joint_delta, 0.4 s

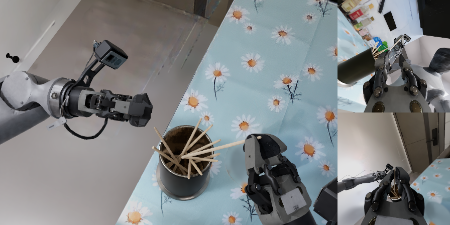R joints -73 -72 80 -130 -27 -4 35, 432 -45 317, 63 74 25, 76 -51 -40, 4. L joints 39 -32 -32 -86 -69 -39 -55, 440 144 230, 16 -95 26, -39 18 90, 21. Camera 229 -10 757, 39 19 -90, 43 -90 0

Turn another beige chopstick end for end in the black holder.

R593556446506482459590496 L490532456457609511499499
